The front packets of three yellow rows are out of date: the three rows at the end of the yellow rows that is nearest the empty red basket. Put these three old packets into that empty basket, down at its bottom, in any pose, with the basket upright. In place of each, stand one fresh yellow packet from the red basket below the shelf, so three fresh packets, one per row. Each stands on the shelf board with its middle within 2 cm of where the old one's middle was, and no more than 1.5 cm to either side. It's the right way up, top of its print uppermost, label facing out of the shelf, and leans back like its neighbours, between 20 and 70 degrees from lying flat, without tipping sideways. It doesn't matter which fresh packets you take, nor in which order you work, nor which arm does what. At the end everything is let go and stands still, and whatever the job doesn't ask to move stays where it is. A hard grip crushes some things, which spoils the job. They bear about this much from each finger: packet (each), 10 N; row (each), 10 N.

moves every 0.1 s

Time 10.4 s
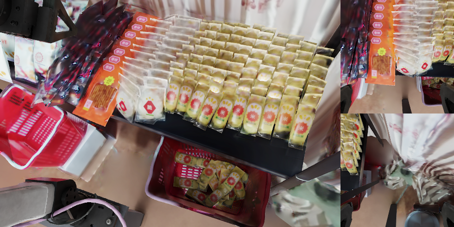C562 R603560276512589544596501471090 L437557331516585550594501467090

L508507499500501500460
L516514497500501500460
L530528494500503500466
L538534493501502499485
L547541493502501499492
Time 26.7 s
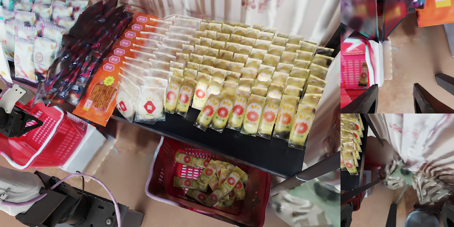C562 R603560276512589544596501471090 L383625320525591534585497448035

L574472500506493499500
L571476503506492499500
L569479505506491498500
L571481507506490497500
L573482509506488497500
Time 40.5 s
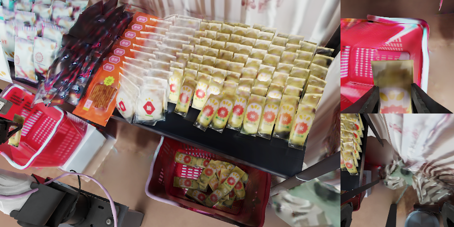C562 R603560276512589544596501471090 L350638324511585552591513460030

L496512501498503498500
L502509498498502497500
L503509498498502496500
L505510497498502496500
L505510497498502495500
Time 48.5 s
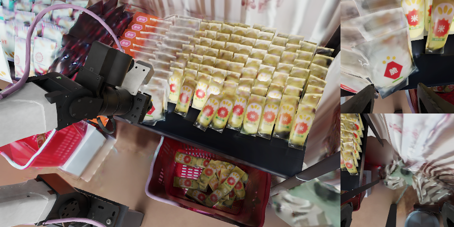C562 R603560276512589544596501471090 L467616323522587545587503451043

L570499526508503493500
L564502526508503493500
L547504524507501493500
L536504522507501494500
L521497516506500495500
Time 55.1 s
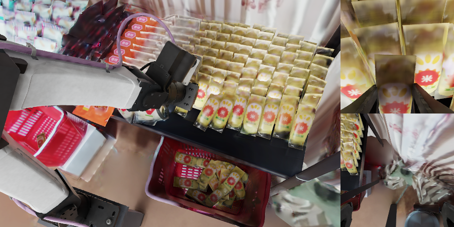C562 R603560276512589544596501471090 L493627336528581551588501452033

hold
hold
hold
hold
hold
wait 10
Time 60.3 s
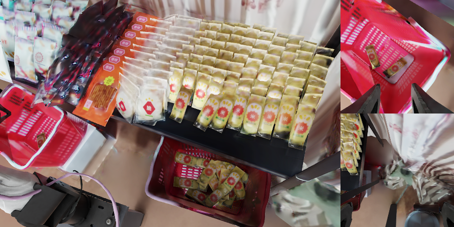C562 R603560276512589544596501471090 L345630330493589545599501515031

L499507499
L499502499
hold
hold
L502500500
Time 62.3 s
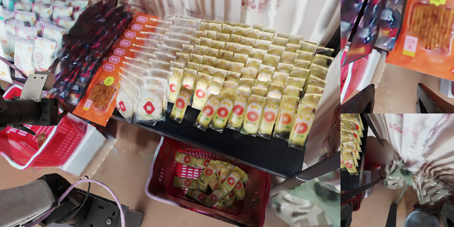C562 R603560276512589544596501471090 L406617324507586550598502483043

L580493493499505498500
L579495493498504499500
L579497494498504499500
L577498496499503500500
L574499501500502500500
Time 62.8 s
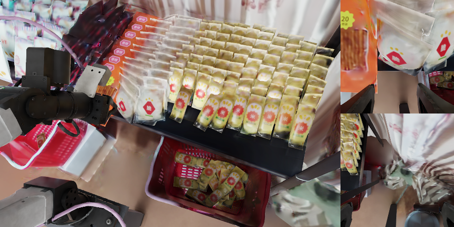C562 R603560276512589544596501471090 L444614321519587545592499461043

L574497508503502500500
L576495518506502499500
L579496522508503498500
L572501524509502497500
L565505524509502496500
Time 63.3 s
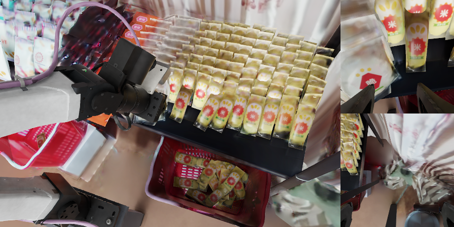C562 R603560276512589544596501471090 L475618323524589540586500449043

L547507522508500496500
L536507521508500496500
L522501516508499497500
L513496512507499497500
L508492509506499498500
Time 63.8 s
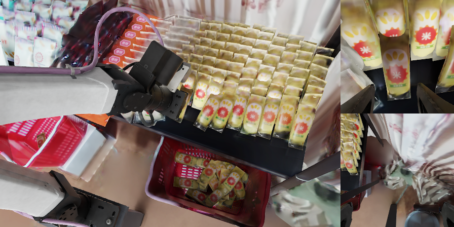C562 R603560276512589544596501471090 L485623327526587542586499448043

L506492508506499498500
L505493507505499499500
L504495505505499499500
L503496504504500499500
L502497503
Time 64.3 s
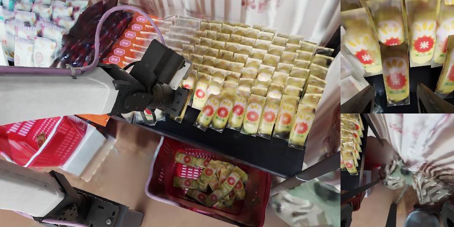C562 R603560276512589544596501471090 L486621328527585545586500449043

L500498501
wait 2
L499500498
L499501498
L499501498
L499501498
L499501498
hold
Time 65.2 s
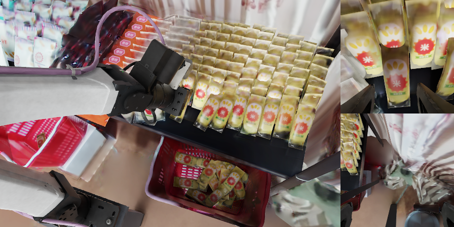C562 R603560276512589544596501471090 L486621329527585546586500449043

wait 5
L501502502499499501500
L502504504498498501500
L502505504498497501500
L503507506498497501500
L504509508498496501500
L504508508498496501500
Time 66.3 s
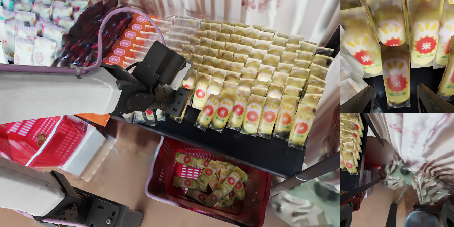C562 R603560276512589544596501471090 L487623329525586545587501450043

L505507509499496501500
L505506510500497500500
L505506510
L505507510
L505508511
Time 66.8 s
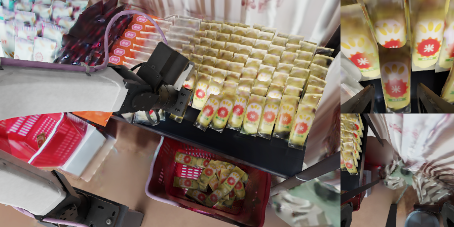C562 R603560276512589544596501471090 L487625330525586545587501451043

L505507511
L505507511
L505507511
L505505510
L505506510
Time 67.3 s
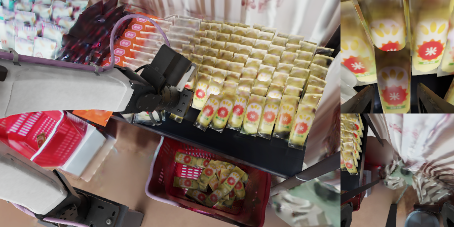C562 R603560276512589544596501471090 L488628331525586545587501451043

L505507511
L504506511
L503505509
L502502509
L502501508
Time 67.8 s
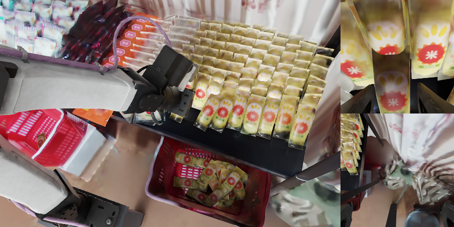C562 R603560276512589544596501471090 L489629332525586545587501451043

L502502508
L501502508
L500502506
L499502504
L499501502
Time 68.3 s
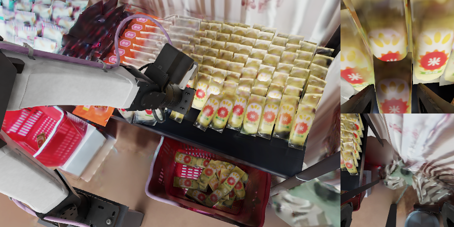C562 R603560276512589544596501471090 L490629333525586545587501451043

hold
hold
hold
L499500500499499500488
L500500500499499500488
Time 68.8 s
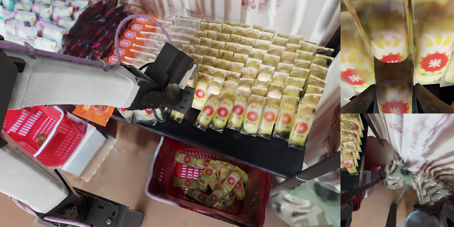C562 R603560276512589544596501471090 L490629334525586545588500452035

L499500500499499500493
L499501498
L498502498
L499502498
L499501498
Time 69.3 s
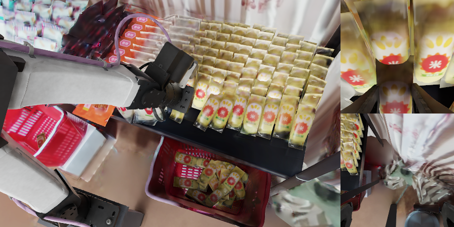C562 R603560276512589544596501471090 L490629334524586545588500453032

hold
hold
hold
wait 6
L500500500501501500505
L500500500501501500505
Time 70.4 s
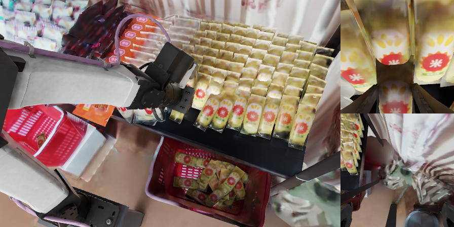C562 R603560276512589544596501471090 L489629334524586545588500453035

hold
hold
hold
hold
L501502501
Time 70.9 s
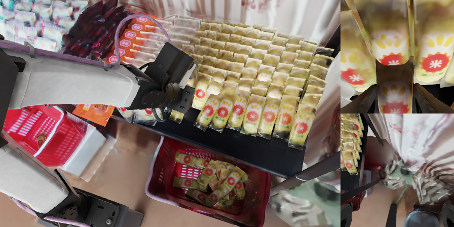C562 R603560276512589544596501471090 L489629334524586545588500453036

L501503502
L501503502500500501495
L501503502500500501495
L500503501
L500503501
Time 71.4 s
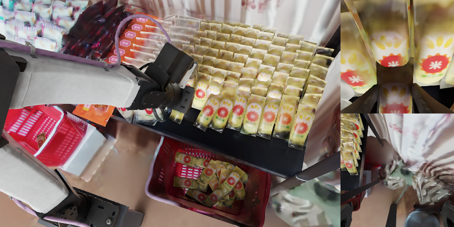C562 R603560276512589544596501471090 L490629334525586545588500453032

L500502501
L501502501
L501502501
L500502501
L500502501
hold
L500501501499500501508
L500501501500500501508
hold
L501496500
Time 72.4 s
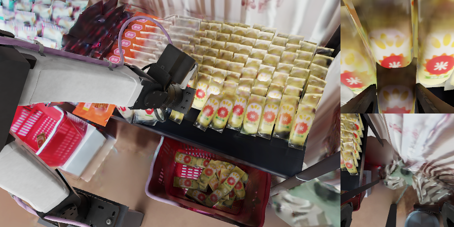C562 R603560276512589544596501471090 L489631334523586545588501453039

L501495500
L501495501
L501498500
L500500499
L500502498
L499504497
L499504497
L498505497
L497504497
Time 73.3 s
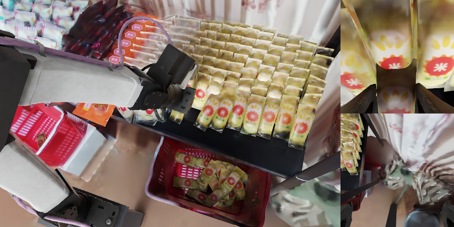C562 R603560276512589544596501471090 L490631335523586546588501453039

L497504497
L497505497
L497505496
L498504497
L499502498
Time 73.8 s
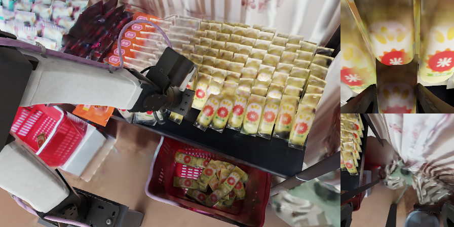C562 R603560276512589544596501471090 L489632334523586545588501453039

hold
hold
L500500500499500499492
L500500500499500499492
L501500500499500500495
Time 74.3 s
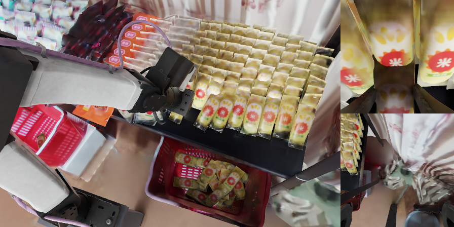C562 R603560276512589544596501471090 L489632334523586546588501453034

L501500499
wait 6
L499492497
L498483495
L497469493
L497456494502500498500
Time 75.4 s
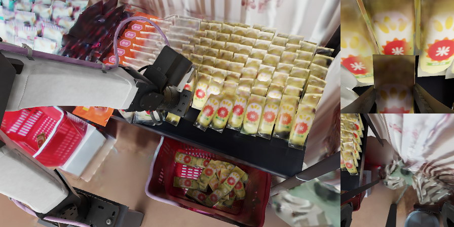C562 R603560276512589544596501471090 L487629331522587543588501453034

L488451490502498498500
L477454486501496499500
L455461480499493501500
L436468476498489502500
L417477474496486504500
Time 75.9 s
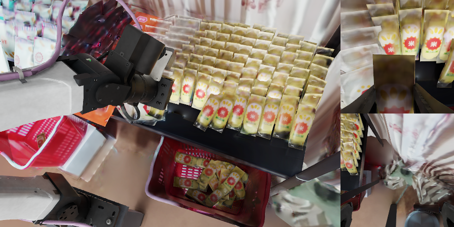C562 R603560276512589544596501471090 L475609327523584549591499459034

L411483474495486504500
L411489476494487504500
L412494476493490505500
L414500478493492504500
L417503481493495503500
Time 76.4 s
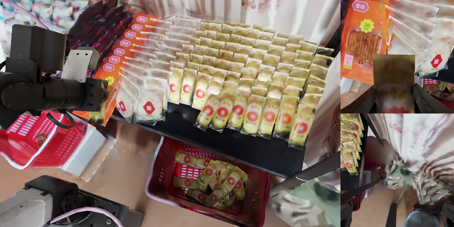C562 R603560276512589544596501471090 L437601322508585551599500485034

L421508485493498502500
L426510490494501501500
L429510497497503500500
L429507506500504500500
L427507514503504501500
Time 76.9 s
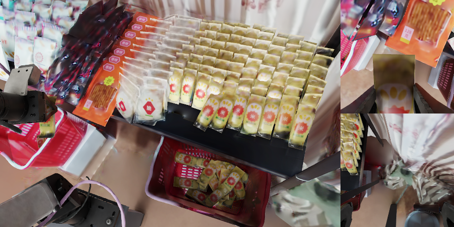C562 R603560276512589544596501471090 L405606317501591542600498501034

L425509520505504502500
L422511523506502503500
L420515524506500504500
L421522524505498504500
L423527522505496504500
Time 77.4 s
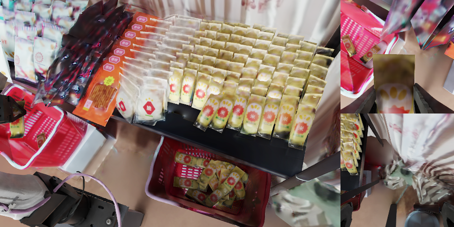C562 R603560276512589544596501471090 L371616322500592540600496509034

L429532521504495504500
L434535520504494504500
L443536519503493504500
L448537518502493504500
L459531514502493504500
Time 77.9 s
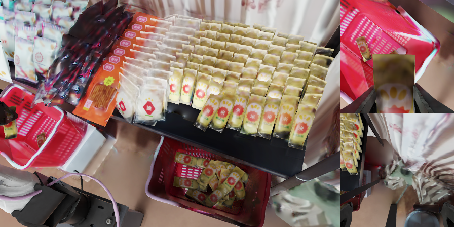C562 R603560276512589544596501471090 L349633329496592540599497516034

L466525511501493503500
L477514505501494503500
L483506503501496503500
L489502500501497502500
L491501499501497501500
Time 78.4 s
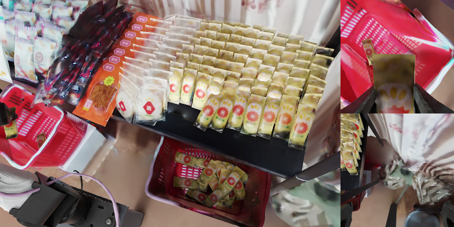C562 R603560276512589544596501471090 L344637331493591540598499519034

L492502499
L493502499
L494502500
L497502500
hold
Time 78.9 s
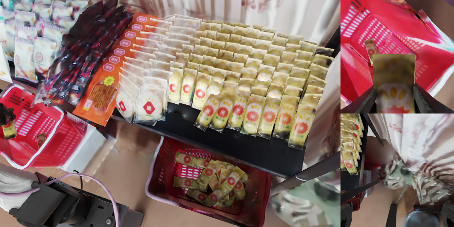C562 R603560276512589544596501471090 L342638331492591540598499521034

hold
hold
hold
L496512503499499500500
L493523506499497500500
L486544511498495500500
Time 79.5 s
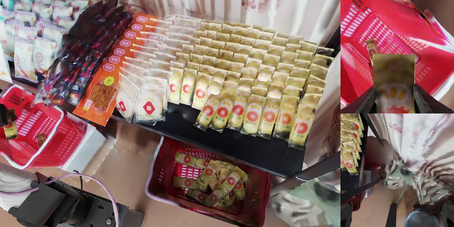C562 R603560276512589544596501471090 L341640331491591540597499523034

L483557515498494500500
L477569522498492500500
L473575526499491501500
L471576530499490502500
L471576530499489502500
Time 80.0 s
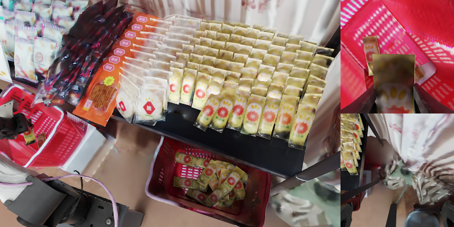C562 R603560276512589544596501471090 L330674338489593534594498535034

L473572528499489502500
L475570526498489501500
L483565521498491500500
L491561517497492499500
L502549509497494497500
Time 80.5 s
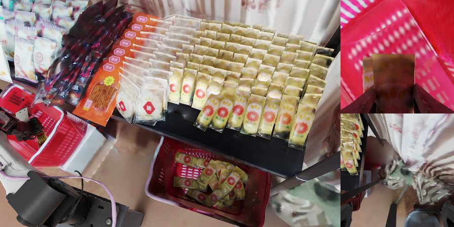C562 R603560276512589544596501471090 L319702347482593533589501546034

L508539505496496496500
L511522502496498496500
L509509502497499498500
L509502501498500498510
L508501502498501499510
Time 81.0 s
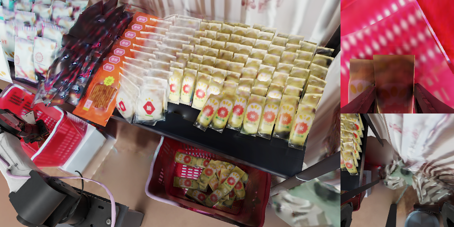C562 R603560276512589544596501471090 L319710347482594530587500550037

L508501502499501499507
L508501502
L508501502
L504499502
L500497502
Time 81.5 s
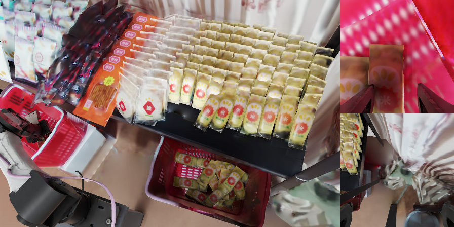C562 R603560276512589544596501471090 L322711348484594529587499549043

L498496501
L497496501
L496495502
L496495502
L496495502
L496495502
L496495502
L496495502
L497495502
L497495503
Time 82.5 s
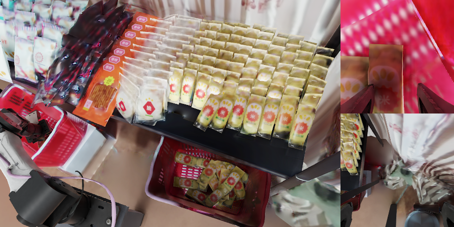C562 R603560276512589544596501471090 L322710348484594530587500549043

L498497502
hold
L501502499
hold
L501502499
L501502499
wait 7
L501490499
L501479498
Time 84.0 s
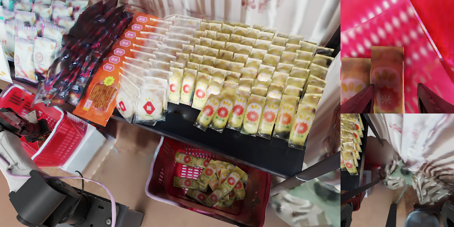C562 R603560276512589544596501471090 L323710347485594529587499549043

L500457495500502500500
L494436498501504502500
L493415496503507504500
L495406492504510504500
L507407483504513502506
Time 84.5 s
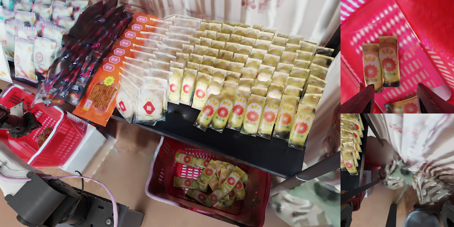C562 R603560276512589544596501471090 L325687344487595528589499545043

L516412479503515501506
L532421475502517499500
L543427473501518498500
L552436473501518498500
L556442472501518498500
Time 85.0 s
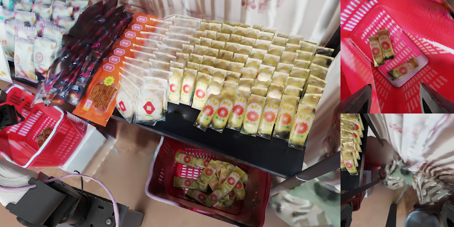C562 R603560276512589544596501471090 L337650334489594532596501528049

L562453473501517498500
L566461476501516498500
L574469477501516499500
L582472479501516499500
L588477481501517500500
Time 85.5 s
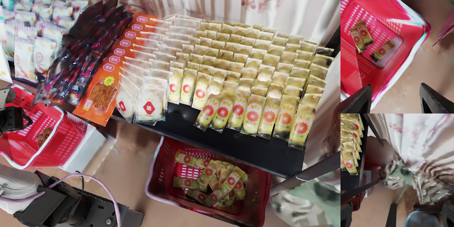C562 R603560276512589544596501471090 L364633322494594533599502511049

L588479482501516500500
L588485482500515500500
L588490480499513500500
L588495478498511500500
L587499475497509499500
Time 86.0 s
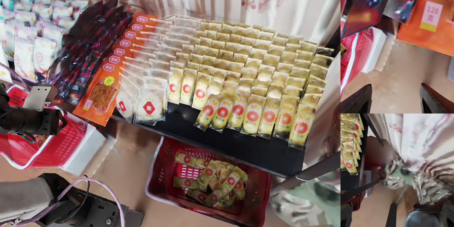C562 R603560276512589544596501471090 L401625317499593537599507486049

L583503474497506499500
L578506472496504499500
L572509471495501500500
L565511470495499500500
L559515470496497501500
